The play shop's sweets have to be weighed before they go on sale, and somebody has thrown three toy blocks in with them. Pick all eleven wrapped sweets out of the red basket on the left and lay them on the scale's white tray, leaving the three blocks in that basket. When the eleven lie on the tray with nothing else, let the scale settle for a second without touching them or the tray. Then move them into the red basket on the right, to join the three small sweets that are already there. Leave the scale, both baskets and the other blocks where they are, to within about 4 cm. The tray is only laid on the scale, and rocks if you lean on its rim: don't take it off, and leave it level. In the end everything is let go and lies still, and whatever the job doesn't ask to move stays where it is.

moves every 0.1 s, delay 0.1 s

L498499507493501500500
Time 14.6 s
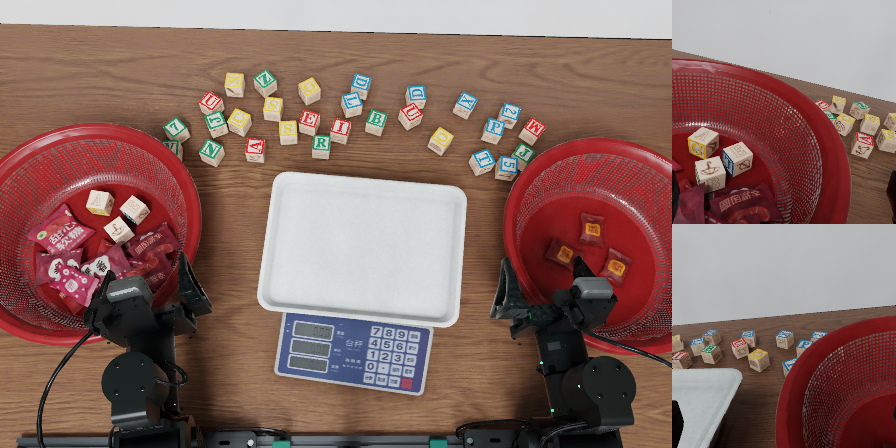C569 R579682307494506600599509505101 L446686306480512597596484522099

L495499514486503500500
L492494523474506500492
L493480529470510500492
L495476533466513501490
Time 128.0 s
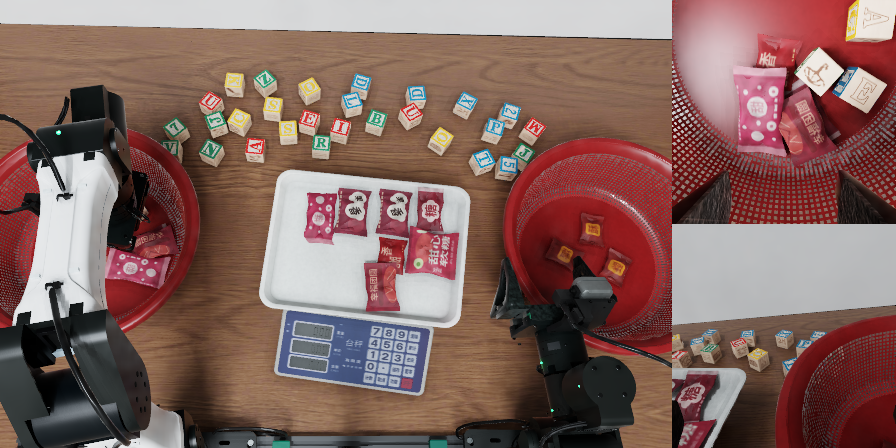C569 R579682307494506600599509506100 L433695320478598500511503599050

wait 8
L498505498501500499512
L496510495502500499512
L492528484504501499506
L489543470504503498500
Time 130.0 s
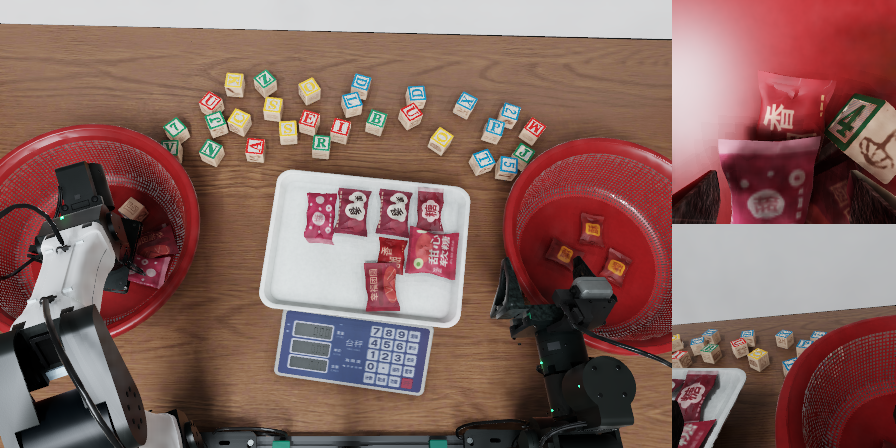C569 R579682307494506600599509506100 L424720317478596516515487598061

L505519488496501496500
L506518486494501495500
L507516486494501495500
L506513488496501496500
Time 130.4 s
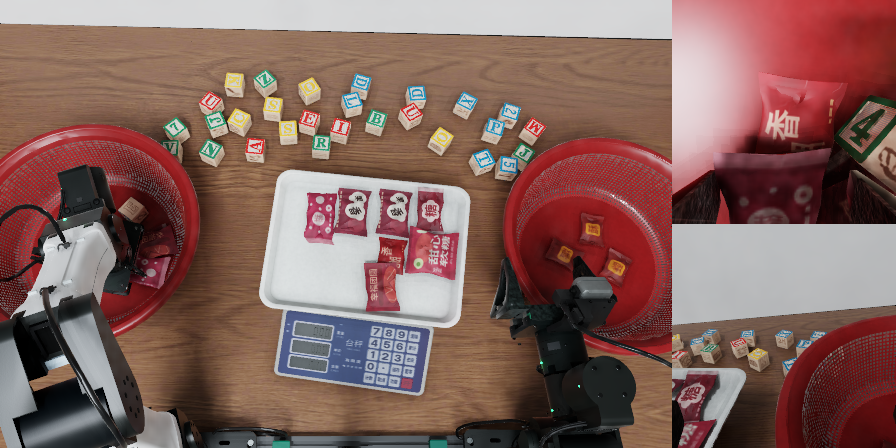C569 R579682307494506600599509506100 L424723316479597515515488598061

L506510489497501496494
L506510489497501496494
L506510488497501496487
L505509488496501496487
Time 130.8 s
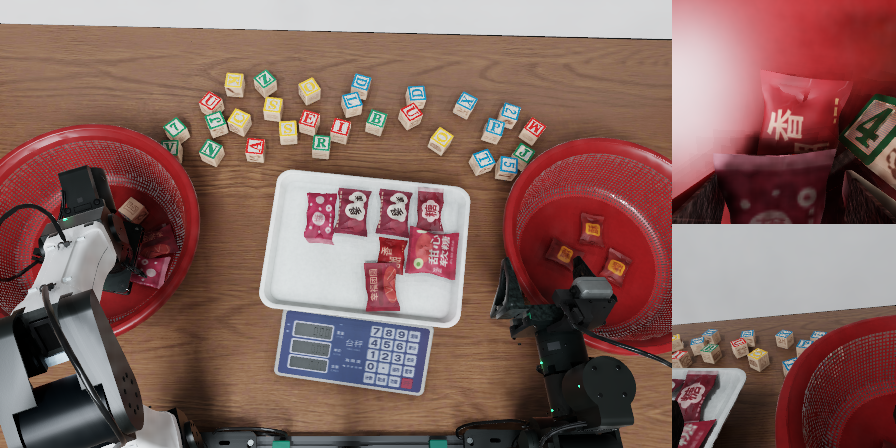C569 R579682307494506600599509506100 L424723316479597514515489598054

L505510488496501496487
L505507491497500497487
L504505493498500498487
L503504493498500499487
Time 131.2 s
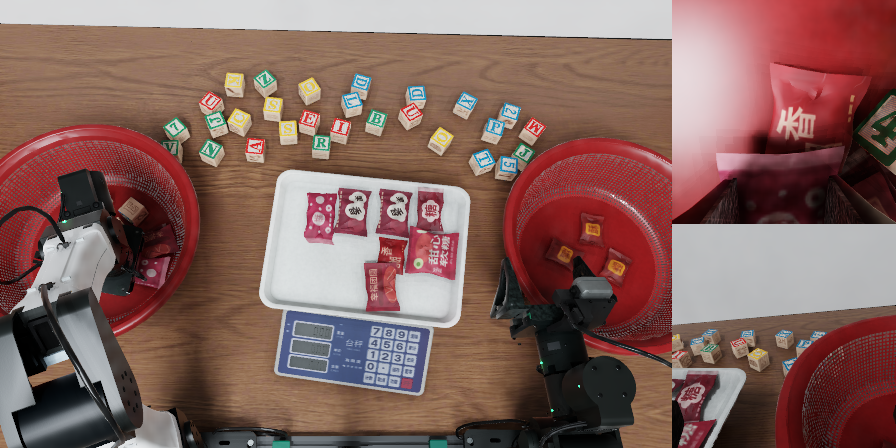C569 R579682307494506600599509506100 L425725315481597513515490598038

L503504494498500499487
L503504494498500499487
L502503494498500499487
L502503494498500499494
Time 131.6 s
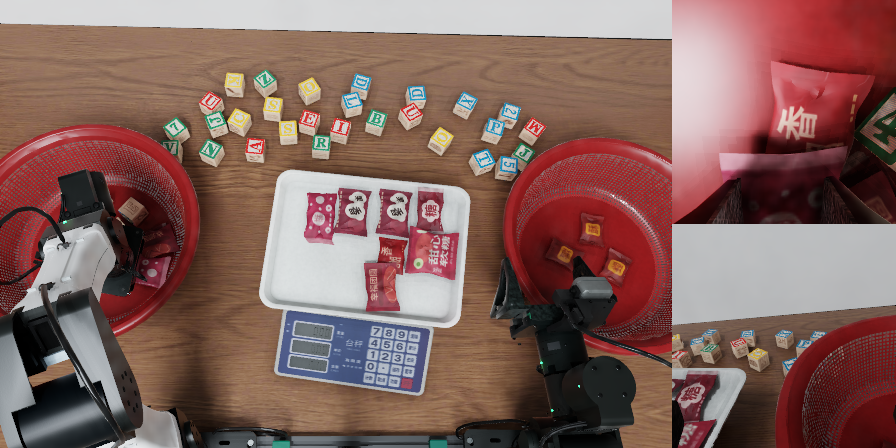C569 R579682307494506600599509506100 L425725315482597513516490598035

L502503495499500499494
L502503496499500500494
L502503495498500500504
L502503495
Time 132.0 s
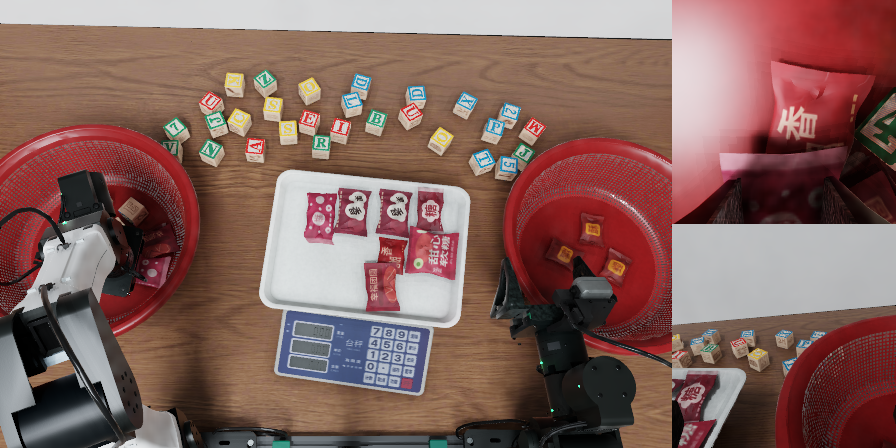C569 R579682307494506600599509506100 L425725315482597513516489598035

L502503496
L502503496
L502503496
L502503496
L502503496
L499494502502500502508
L496485508505500503500
L494469512510500506500
L492453516516500508500
L491441517512510507500
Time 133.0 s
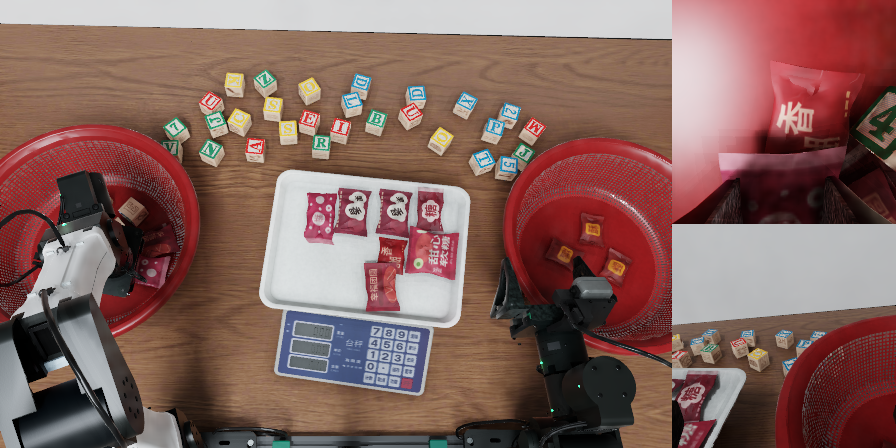C569 R579682307494506600599509506100 L425722315481597516516486598036

L492440513504520505500
L491444516499533504500
L491443523500542503500
L495447524499547503500
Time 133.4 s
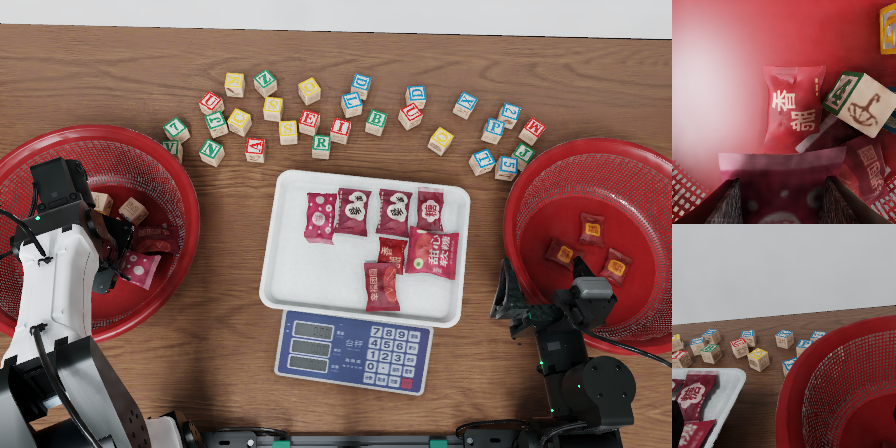C569 R579682307494506600599509506100 L424709314484597517534489594036

L498452523497550502500
L501459522496552502500
L502461522496552502500
L505461523497552502500
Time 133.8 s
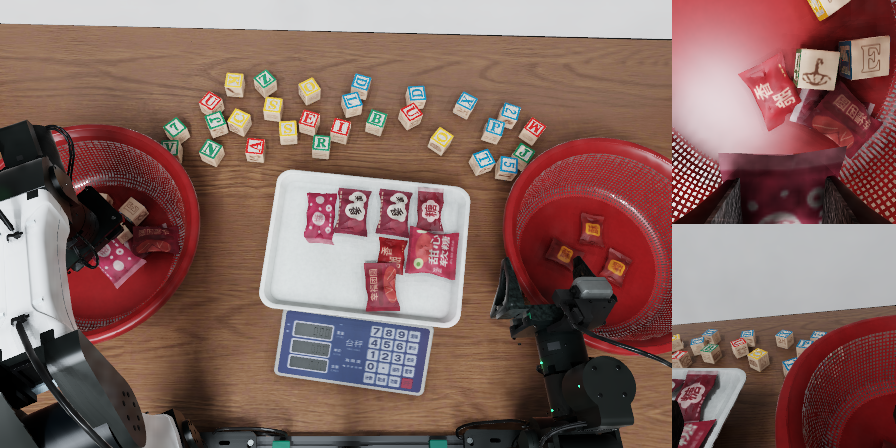C569 R579682307494506600599509506100 L425698316494599511573497568036

L509462525497552502500
L515465527497551502500
L520467528497551501500
L518474525499540501500
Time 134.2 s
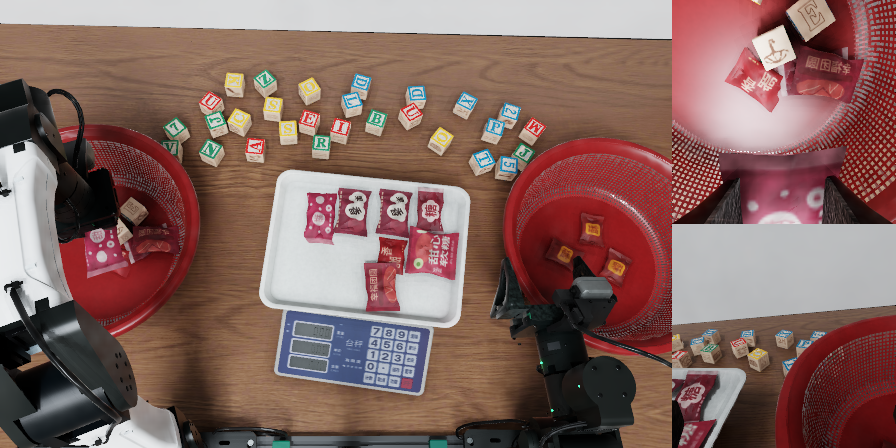C569 R579682307494506600599509506100 L428689320500600501597499525036

L513479523502530502500
L507484517504518502500
L502487513504510503500
L500488510504505503500
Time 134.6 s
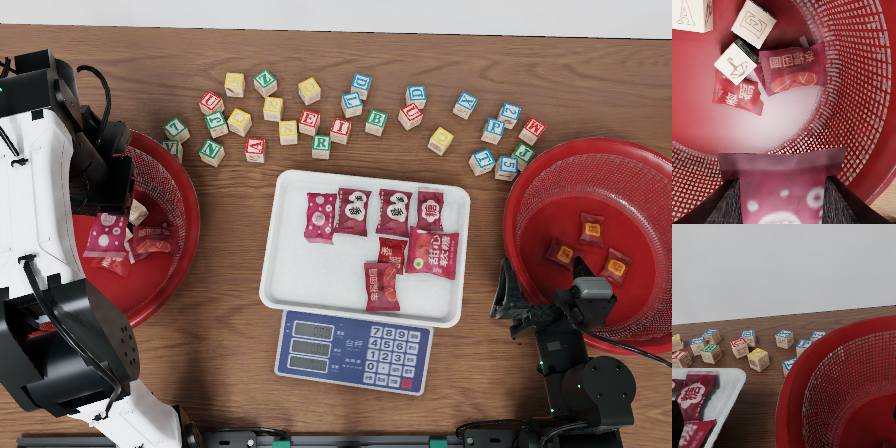C569 R579682307494506600599509506100 L433686323502600497600498497036

L499489510504503503500
L499488510505502502500
L499488510505502502500
L500491507504502502500
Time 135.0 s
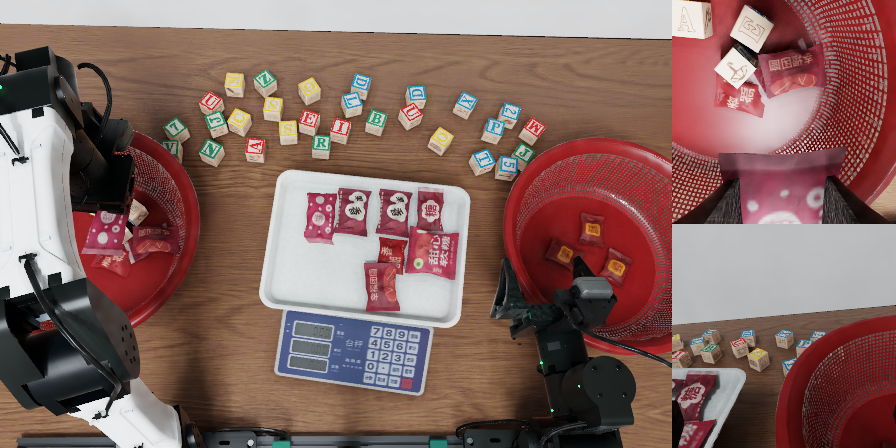C569 R579682307494506600599509506100 L433685324501600498600498494036

L500495504
L500497502
L499497502
L499498501
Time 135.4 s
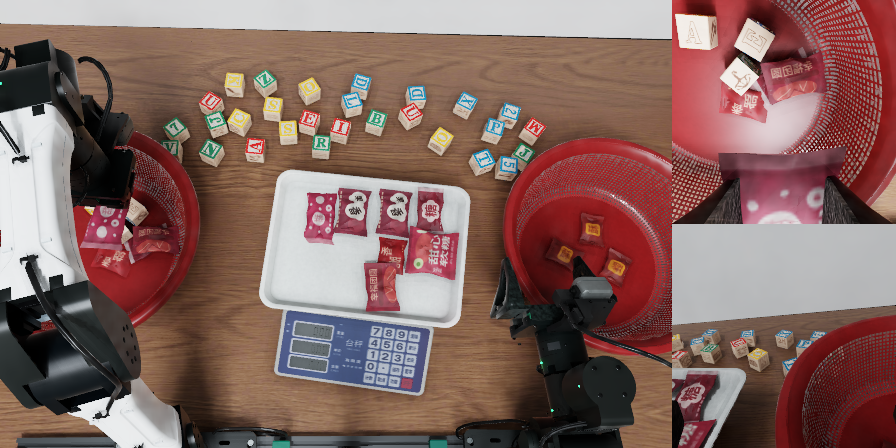C569 R579682307494506600599509506100 L433683326500600500600500493036

hold
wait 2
L508500498
L517500497
L540502492
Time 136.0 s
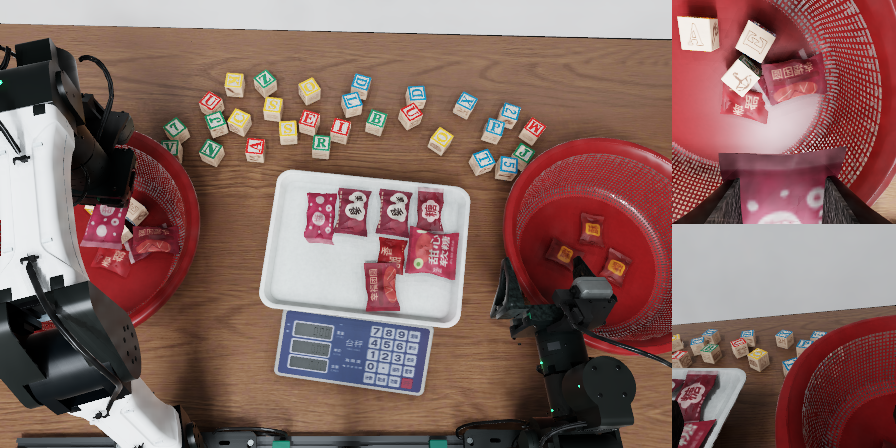C569 R579682307494506600599509506100 L434683326500600500600500491036

L558503486500498498500
L573503483501497497500
L578504483502496496500
L581506482502494495500
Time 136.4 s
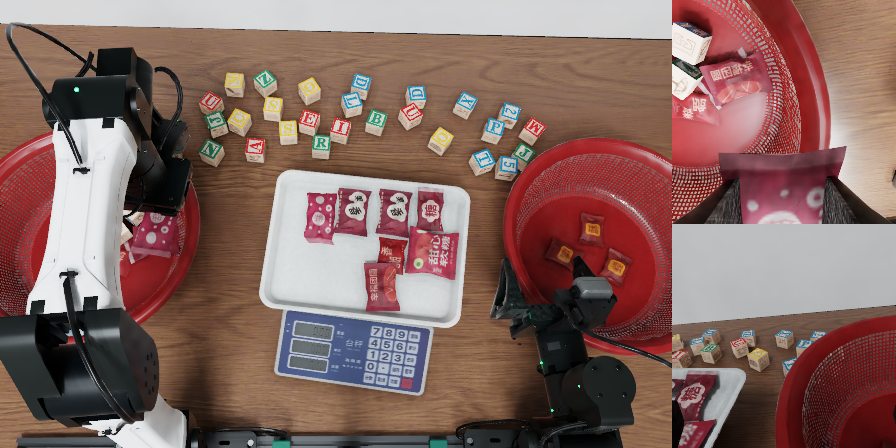C569 R579682307494506600599509506100 L454684323499600500599501485036

L582507481501493494500
L581511480500492494500
L579515481499492494508
L564528483498491495500
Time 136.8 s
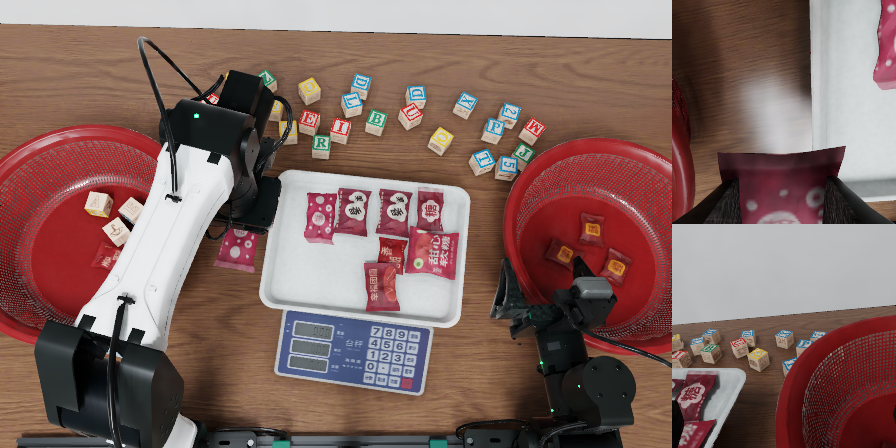C569 R579682307494506600599509506100 L482686320502600504598498482037

L550539485497491496500
L527548486495491498500
L510550489494492499500
L500540490494494500500
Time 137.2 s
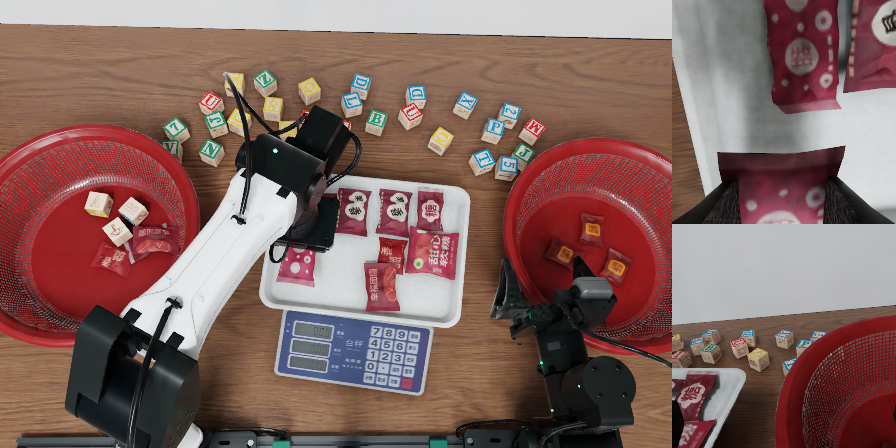C569 R579682307494506600599509506100 L498695318507599508599495485037

L498530491494496500500
L499519492495497500500
L500514492495498500500
L499512492496498499514
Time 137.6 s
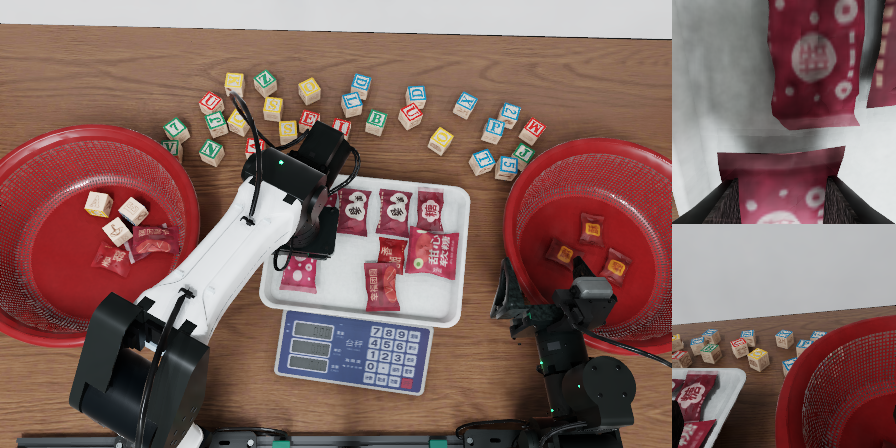C569 R579682307494506600599509506100 L498702317506600507599495487037

L500511493496498499512
L499511492496498499506
L500510493496498499500
L500508494496498500500
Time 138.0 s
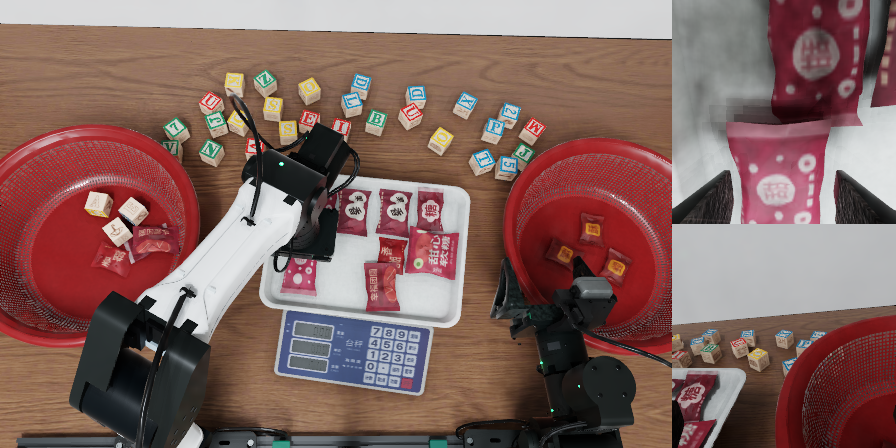C569 R579682307494506600599509506100 L498703316506600506599495488048

L500505497
L500504498
L499502498
hold
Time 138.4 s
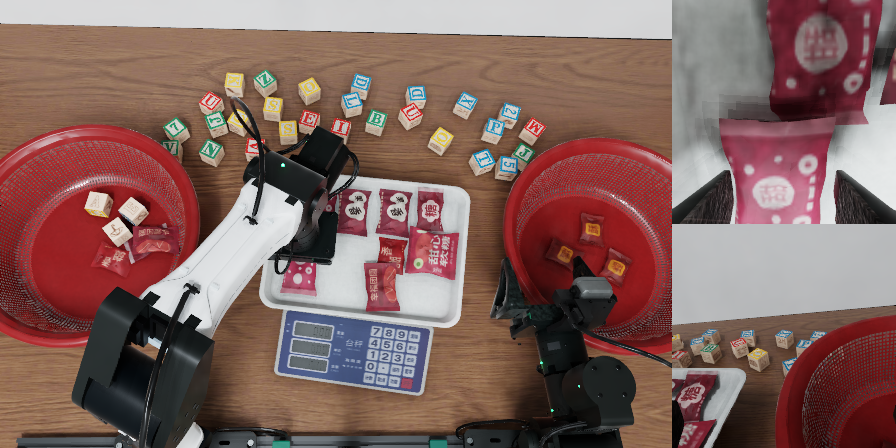C569 R579682307494506600599509506100 L498704315506600503599494490048

hold
L499492500
L499483500
L489466506501489500500
L481449514503478499500
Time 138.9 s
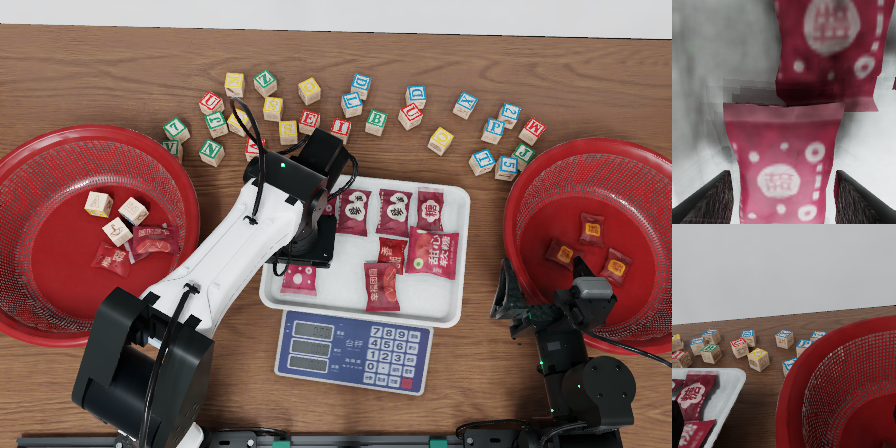C569 R579682307494506600599509506100 L497703313505600500599495491048

L466454522504465499500
L455465526505456499500
L450478524504451500505
L450483521504449501505
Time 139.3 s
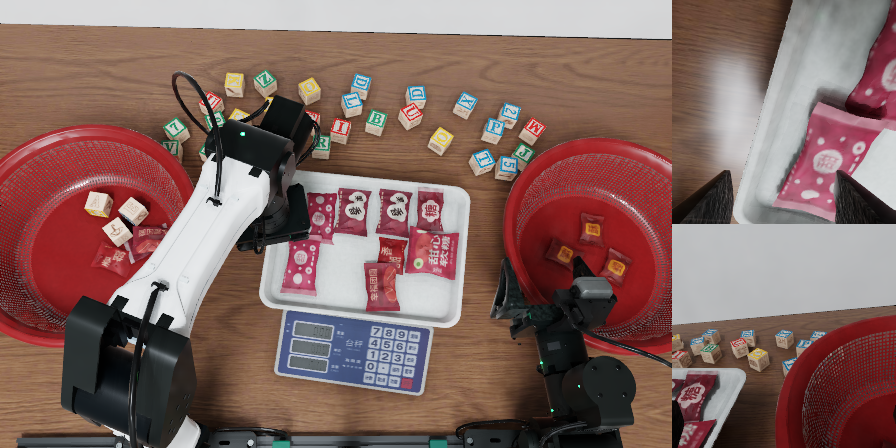C569 R579682307494506600599509506100 L486695318504600499597497525049

L452485520503449501505
L452487519503448502500
L451489518502448503500
L449494515501448503500
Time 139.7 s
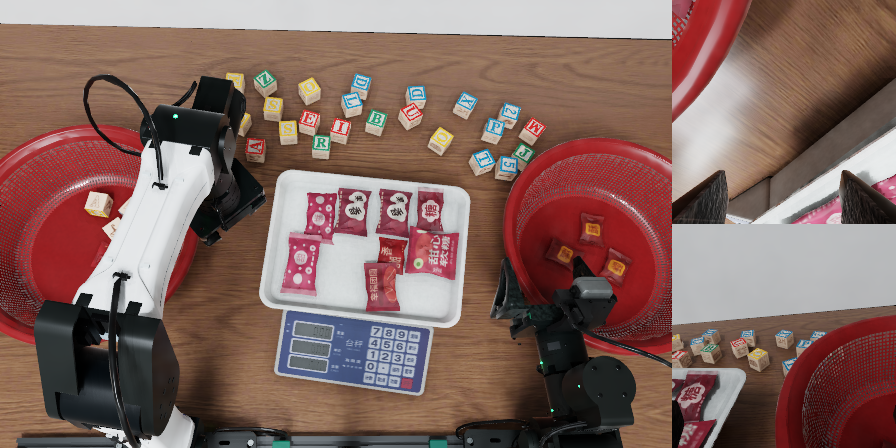C569 R579682307494506600599509506100 L471693323504600500570497571053

L445497512500448504505
L441498510499447504505
L442498508500452504500
L443498505500456504500
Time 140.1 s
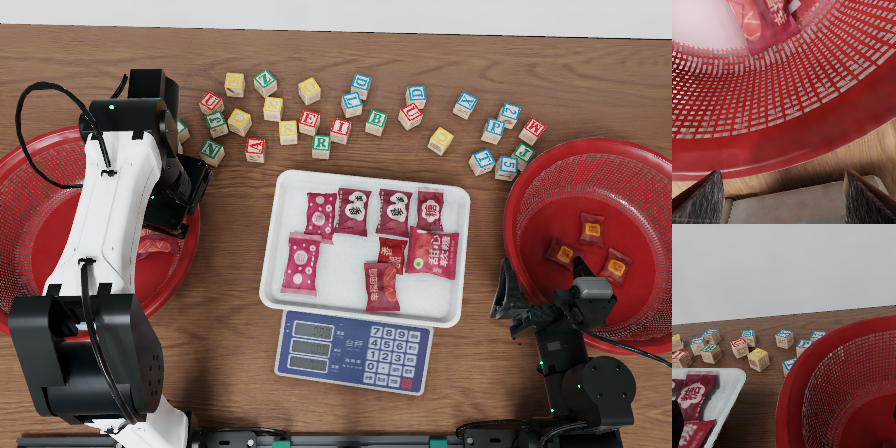C569 R579682307494506600599509506100 L454695326503600499524500597057

L456497504500469504500
L467495505501479505500
L481494505501489504500
L487492505502494504500
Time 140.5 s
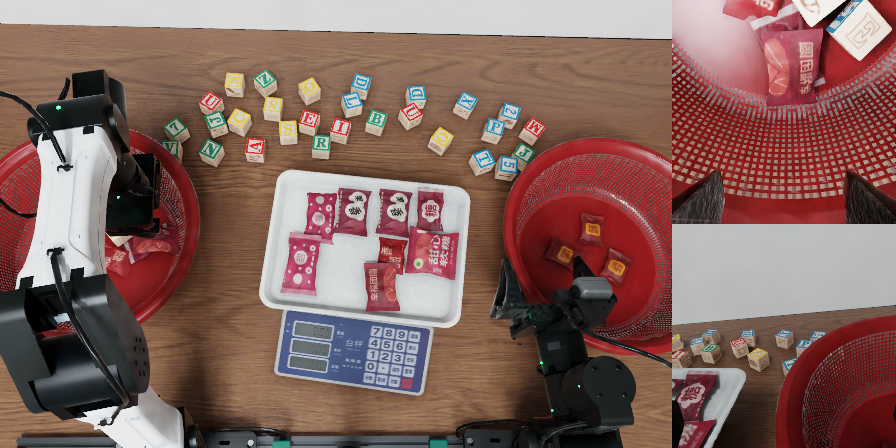C569 R579682307494506600599509506100 L442697326503600497491503600057

L490492505502497504500
L491492505502498504500
L491492505502498504500
L490492505502499504500
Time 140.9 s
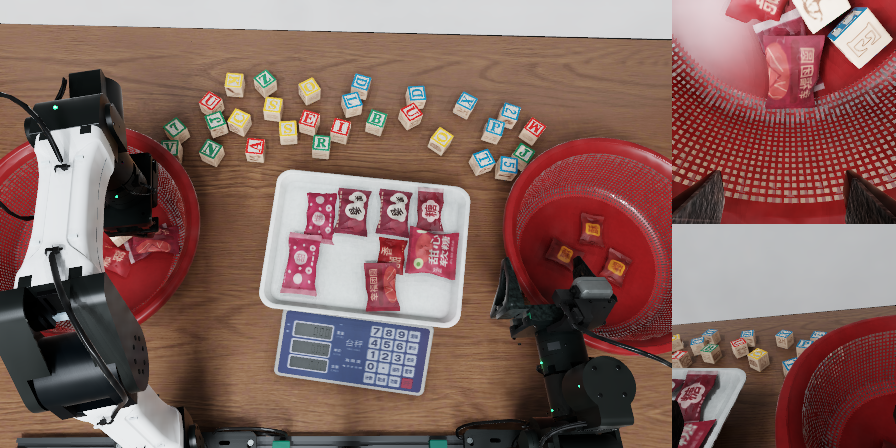C569 R579682307494506600599509506100 L442696326503600498488503599057

L492494503501499503500
L495497500
L498499499
hold
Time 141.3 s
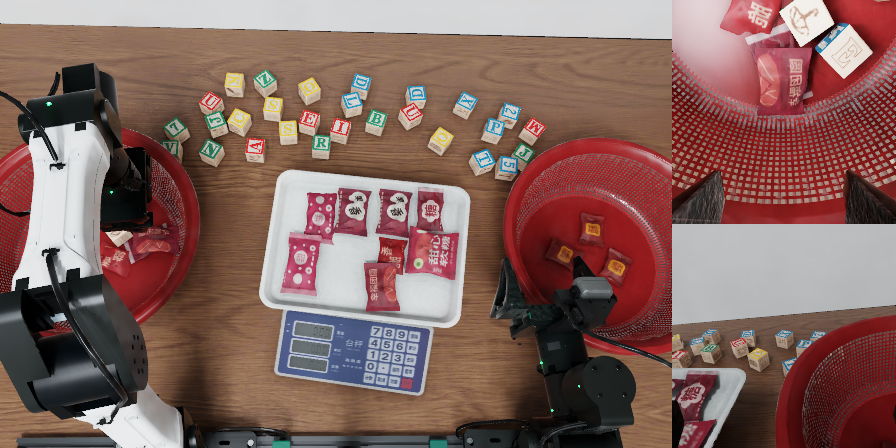C569 R579682307494506600599509506100 L439695327500600499487501599057

hold
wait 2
L500510500500500498505
L501520499501501496505
L503545496501501488500
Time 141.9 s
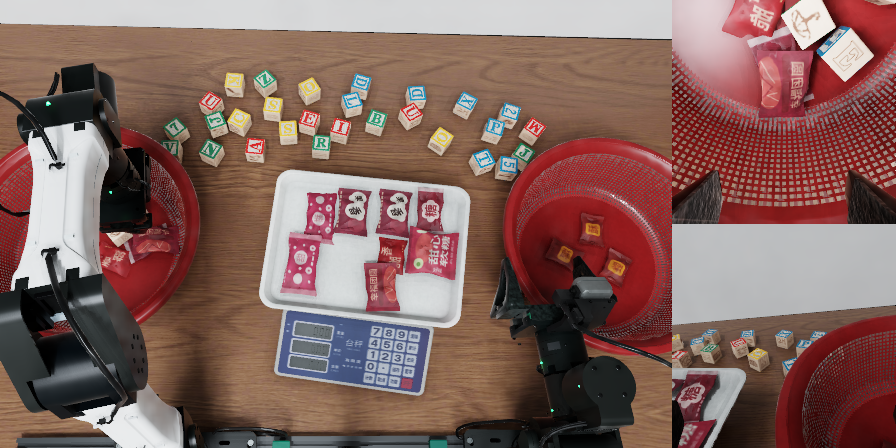C569 R579682307494506600599509506100 L439695327499600499487500599060

L507567491500503480500
L514570489498504480500
L520564490498505482500
L522543494500505487500
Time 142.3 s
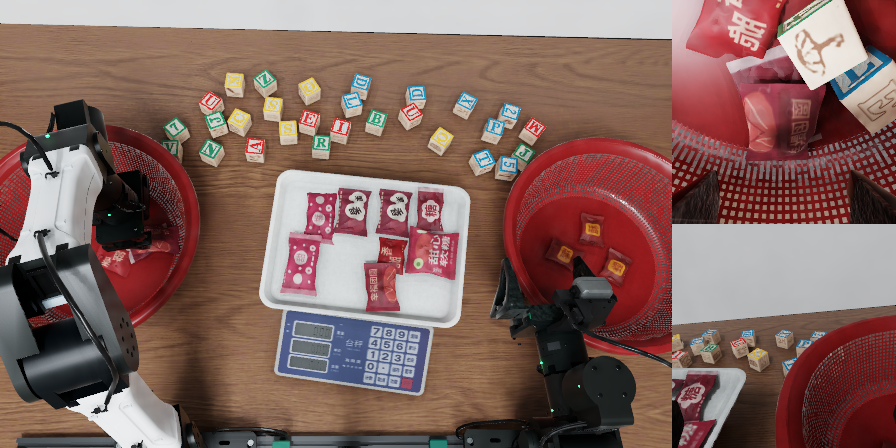C569 R579682307494506600599509506100 L437714327511599501485501599061

L519529495500504491500
L514519495500503494500
L512517495499502496500
L511516493498502496500
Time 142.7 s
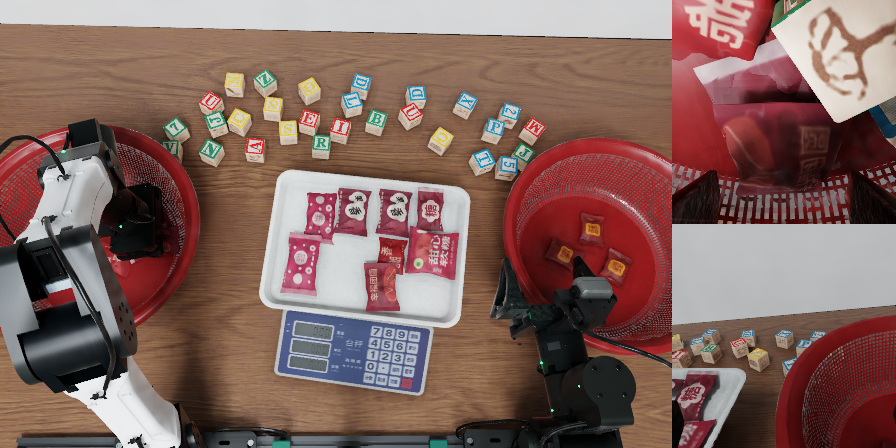C569 R579682307494506600599509506100 L439723327516599501487501599061

L510515492497502497500
L509512492497502497500
L509510493498502497500
L509508494498502497494
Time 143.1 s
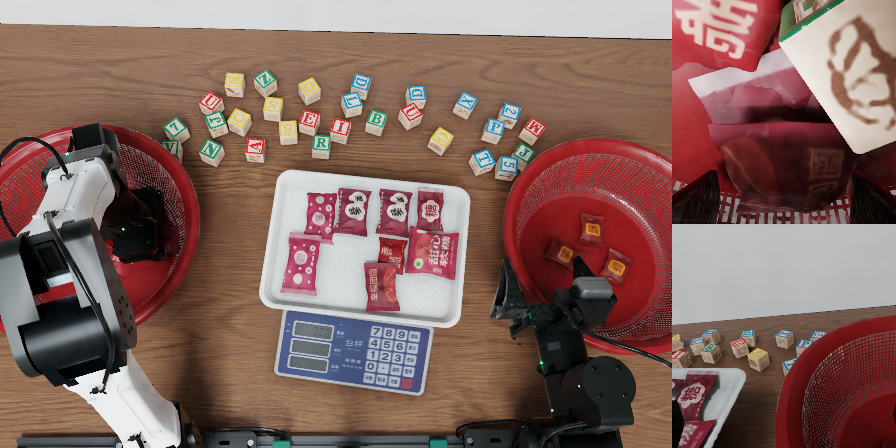C569 R579682307494506600599509506100 L440725326517599499487503599061

L508507494499502498494
L508507494499502498487
L508507493498502497487
L508506492498502497487
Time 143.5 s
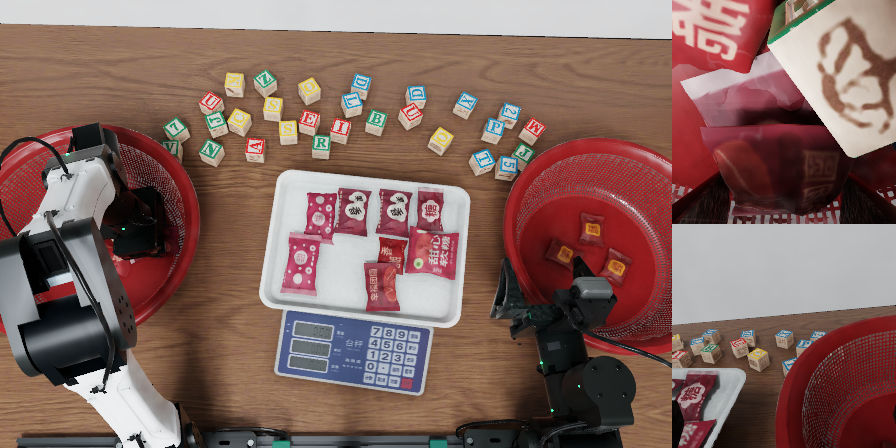C569 R579682307494506600599509506100 L439726327517599500487502599049

L508506492498501498487
L507506491497501498487
L507506491497501498487
L507506491497501498487
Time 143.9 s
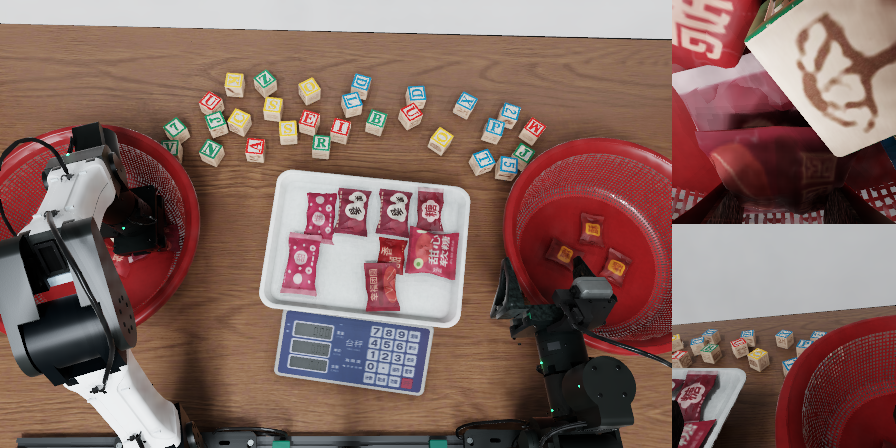C569 R579682307494506600599509506100 L440726328517598501488501599038

L507506490497501498494
L507506490497501498494
L507506490497501498494
L507506490496501498504
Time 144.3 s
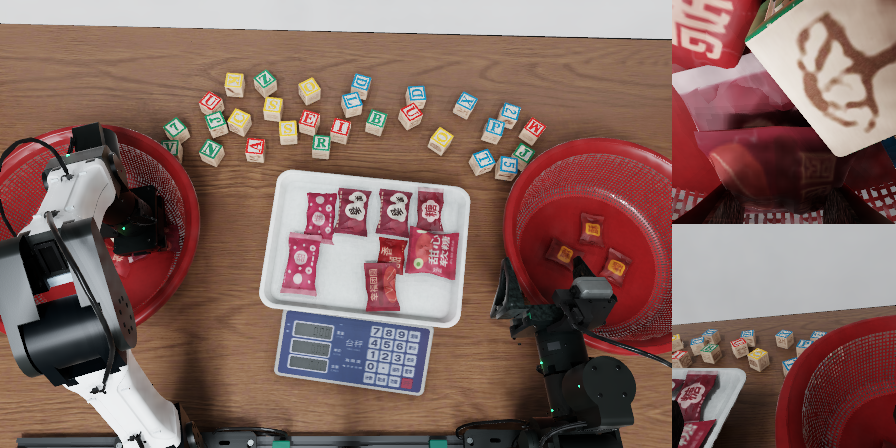C569 R579682307494506600599509506100 L440726328517598501488501599037

L507506490496501498500
L507506491497501498500
L507506491497501498500
L507506490496501498500
L507506490496501498500
L507506491497501498500
L507496497500501498508
L506486503504501498500
L505470508510501499500
L504455512515501500500
L498437511514513503500
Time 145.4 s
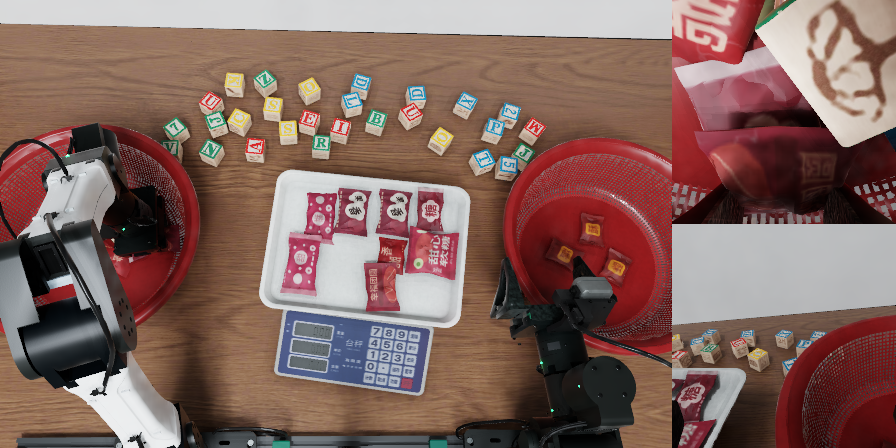C569 R579682307494506600599509506100 L440724328518598504488499599038

L491429506509525505500
L487431508508538508500
L483435512510547511500
L485440505510551513500
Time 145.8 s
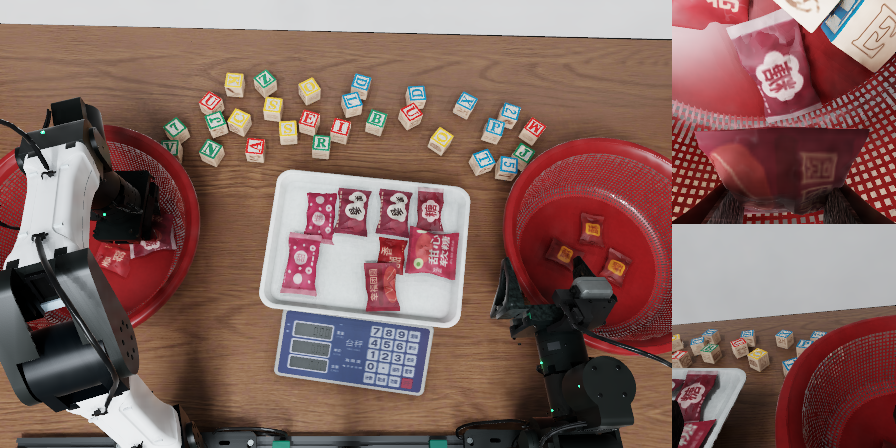C569 R579682307494506600599509506100 L440706326518598500511498599038

L487443500509554514500
L495446492507553514500
L502446488508553514500
L505455490509541512500
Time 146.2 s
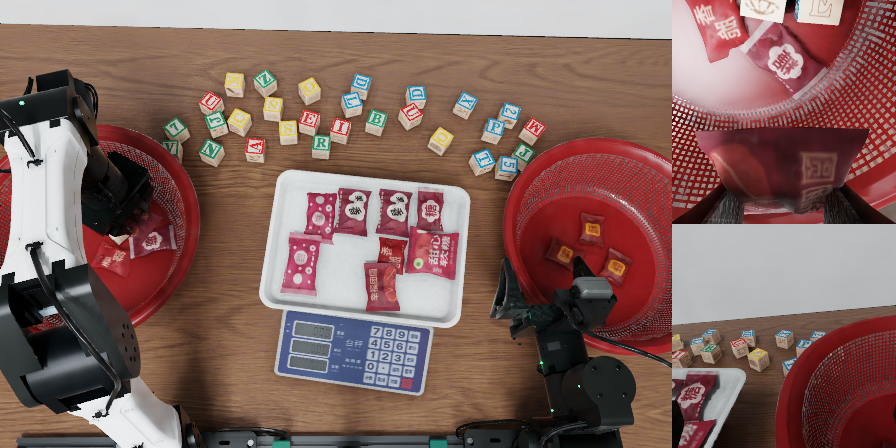C569 R579682307494506600599509506100 L439693323510599494558500582038

L504464492509530509500
L500475497507517507500
L498482499505510505500
L497485501505505504500
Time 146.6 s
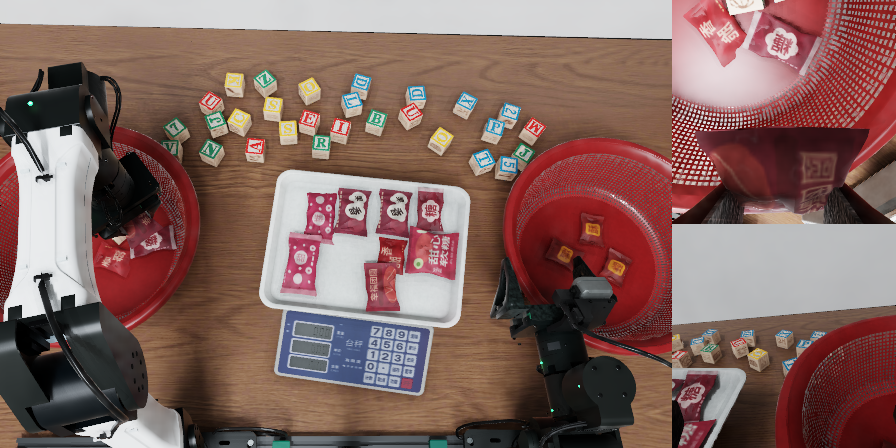C569 R579682307494506600599509506100 L441686320502600496579501562038

L498486501505503503500
L498486501505502503500
L498485501505502503500
L499487502505502502500
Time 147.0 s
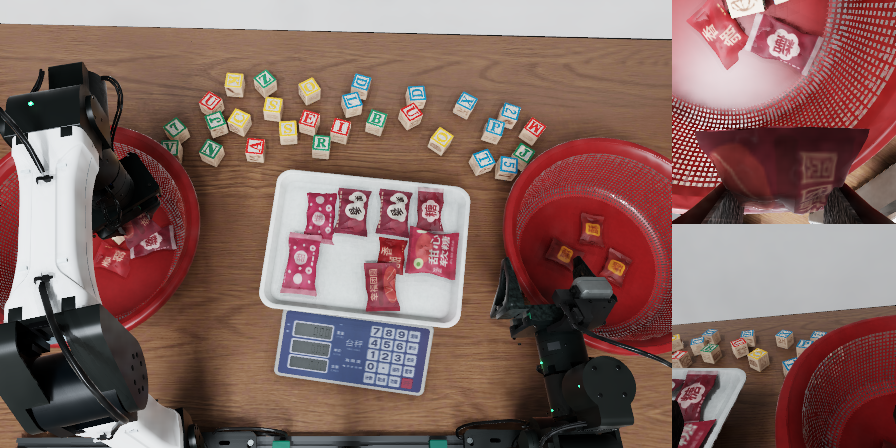C569 R579682307494506600599509506100 L441686319501600496580501559038

L499490502504501501500
L499494503
L499497502
hold
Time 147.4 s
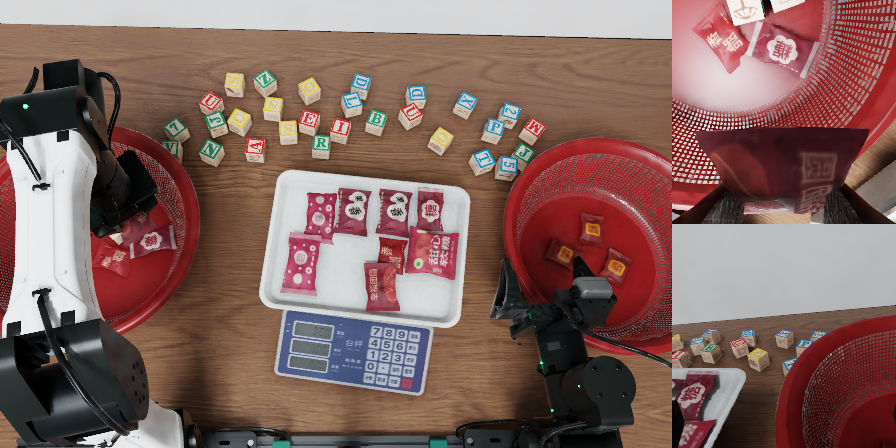C569 R579682307494506600599509506100 L440683320500600500581501558038

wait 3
L507501500499501500500
L515501499499502500500
L536502497497507499500
L553504495495510499500
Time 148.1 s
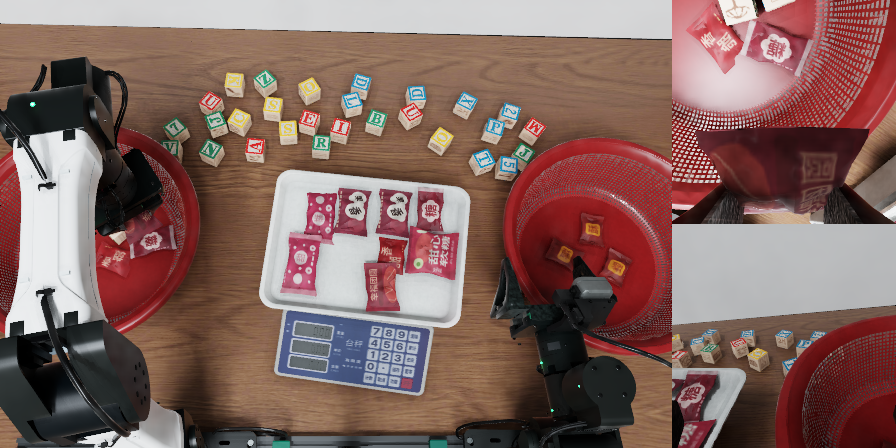C569 R579682307494506600599509506100 L443683320499600500583501555038

L568506492493514498500
L574508491491516497500
L577509491489518496500
L579511494488520496500
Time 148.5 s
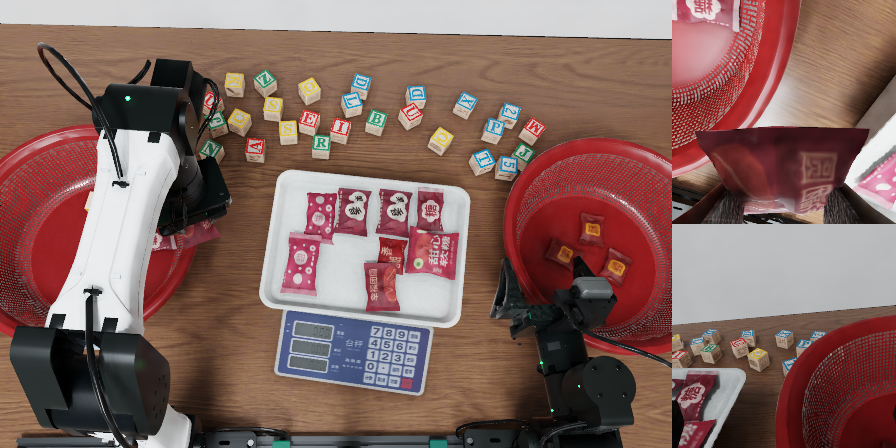C569 R579682307494506600599509506100 L466682318499600494593503536038

L580515495489520495500
L581515494491520494500
L579519493492519493500
L577524493492518492500
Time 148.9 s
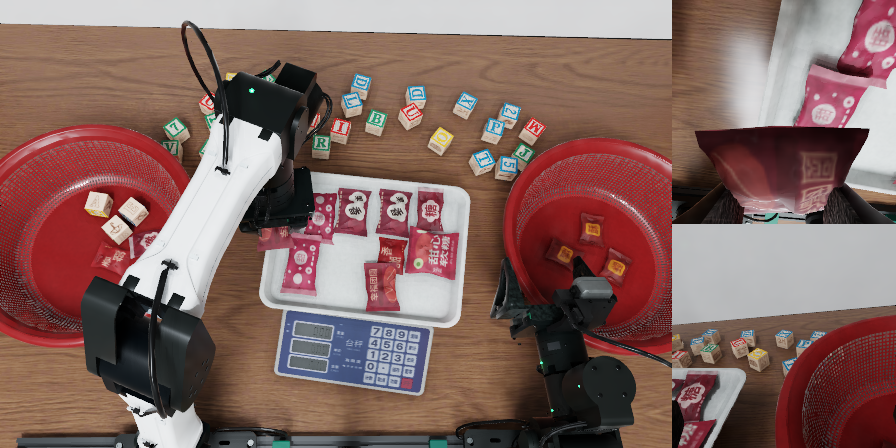C569 R579682307494506600599509506100 L492684316499599487600502509038

L561536493488514496500
L547546494484511501500
L528548496487506502500
L514546496491502501500
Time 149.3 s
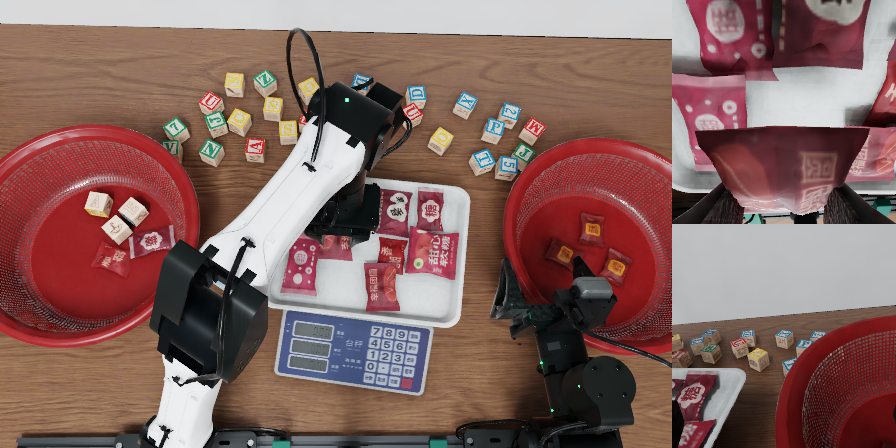C569 R579682307494506600599509506100 L511693315498598478600500491038

L506534496495500499500
L501529492494500500500
L500522491494500500500
L501517492494499500500
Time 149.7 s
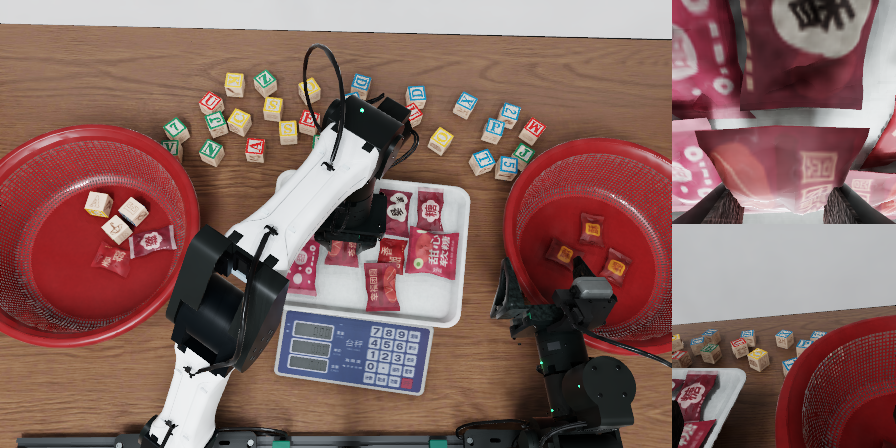C569 R579682307494506600599509506100 L513701316498597476599500490038

L501514493495499500514
L501513493495499500513
L501513493495499500508
L501513493495499500500
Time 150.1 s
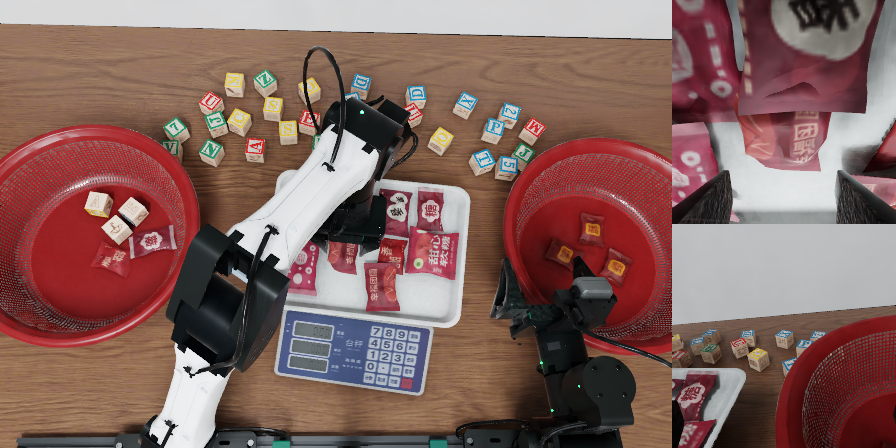C569 R579682307494506600599509506100 L513702315498597476599500490049

L501511494495499500500
L501508496496499501500
L500507498
L500504499
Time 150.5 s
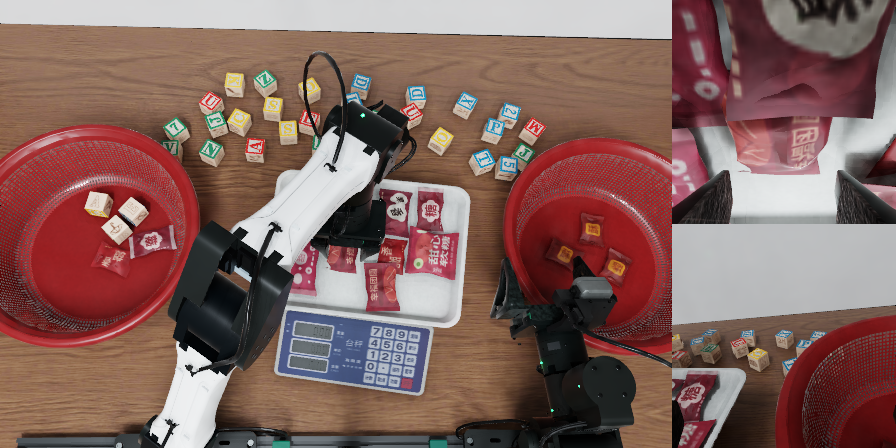C569 R579682307494506600599509506100 L513704314498596472600499490049

hold
hold
L500492502
L500484505
L494464510505494498500
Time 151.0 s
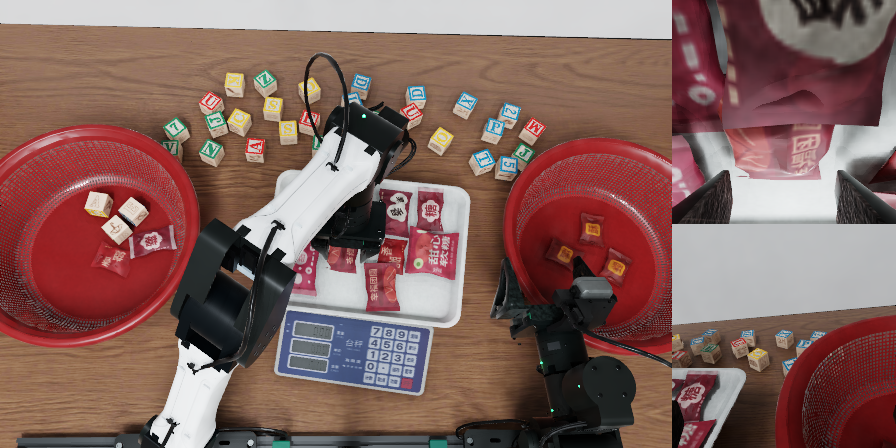C569 R579682307494506600599509506100 L513704314497596471600500490049

L489447516511488495500
L463453517510474499500
L440459520510461503500
L428473516507453507500
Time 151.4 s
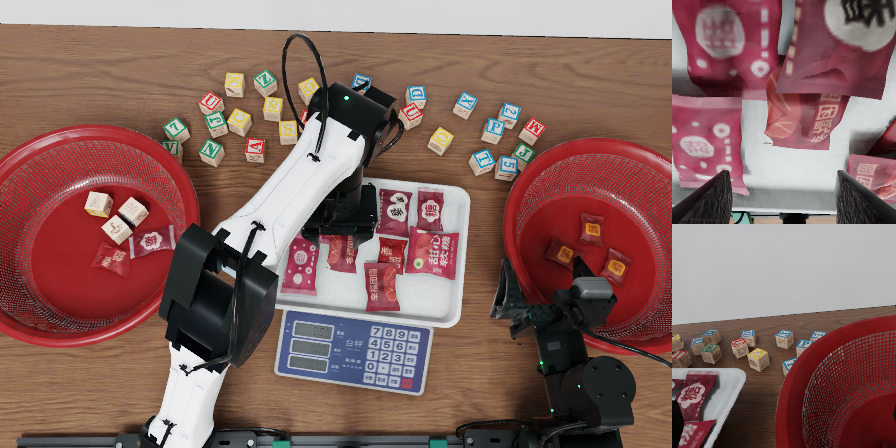C569 R579682307494506600599509506100 L507695317502597474600500505049

L427487512503450510500
L433493510504450510500
L435493511506450510500
L435490510508449510500
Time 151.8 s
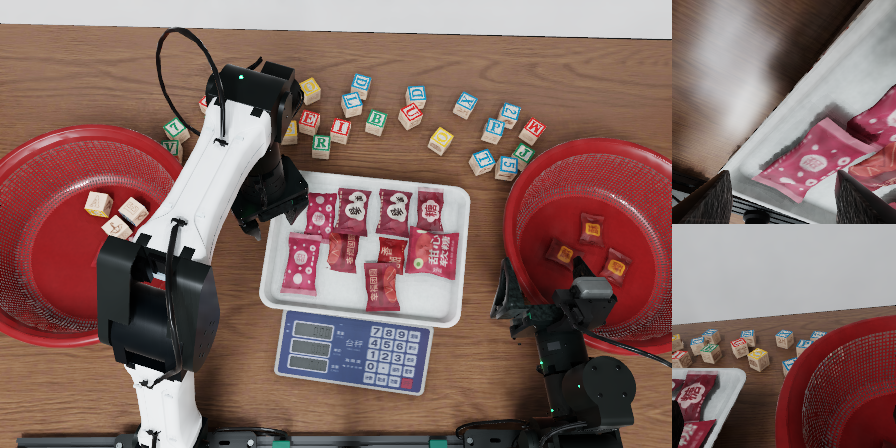C569 R579682307494506600599509506100 L485694321507597477584507554049

L434489510508449511500
L433491508508449511500
L432493507507449511500
L428494504507449511500
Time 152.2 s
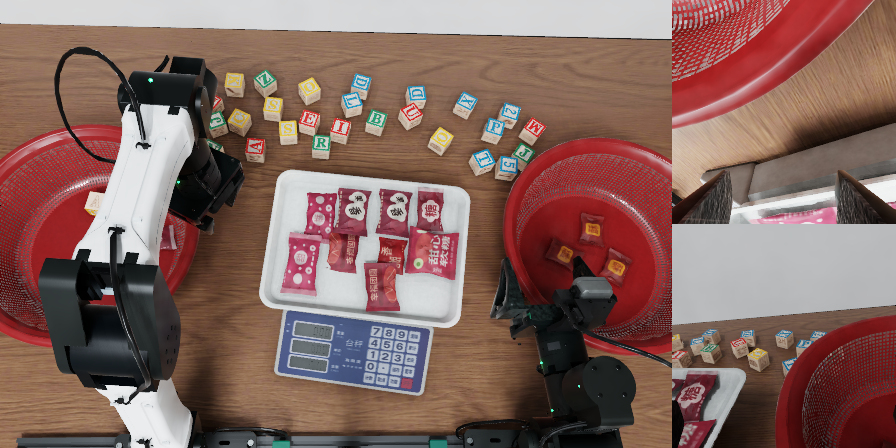C569 R579682307494506600599509506100 L465694325509599486544508589049

L425495502507449512500
L429495499506456511500
L436495497504463510500
L453494496504474508500
